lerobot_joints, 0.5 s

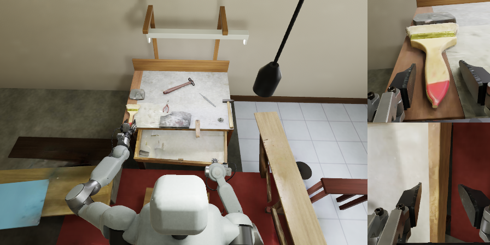R joints -59 69 12 118 97 28 85, 461 -188 -75, 50 -2 -87, -87 3 -50, 47. L joints 24 -40 27 -72 -66 -9 -15, 742 380 6, 97 0 -24, 0 -100 1, 51. Camera -132 -18 1259, 57 2 -82, 3 -100 0
{"right_j1.pos": -59.0, "right_j2.pos": 69.5, "right_j3.pos": 11.6, "right_j4.pos": 117.9, "right_j5.pos": 97.1, "right_j6.pos": 28.0, "right_j7.pos": 85.0, "right_grip.pos": 47, "left_j1.pos": 24.2, "left_j2.pos": -39.8, "left_j3.pos": 27.3, "left_j4.pos": -72.3, "left_j5.pos": -66.3, "left_j6.pos": -9.1, "left_j7.pos": -15.1, "left_grip.pos": 51}

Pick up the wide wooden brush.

{"right_j1.pos": -59.0, "right_j2.pos": 69.5, "right_j3.pos": 11.6, "right_j4.pos": 117.9, "right_j5.pos": 97.1, "right_j6.pos": 28.0, "right_j7.pos": 85.0, "right_grip.pos": 48, "left_j1.pos": 24.2, "left_j2.pos": -40.2, "left_j3.pos": 27.5, "left_j4.pos": -71.6, "left_j5.pos": -65.9, "left_j6.pos": -9.9, "left_j7.pos": -14.9, "left_grip.pos": 0}
